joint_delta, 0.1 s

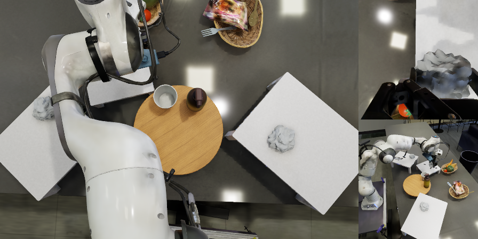R joints 13 29 4 -85 -1 115 -3, 674 197 162, 1 1 -100, -32 95 1, 75. Camera 425 20 899, 8 2 -100, 8 -100 -1

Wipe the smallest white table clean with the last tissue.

R516725499802485409476460
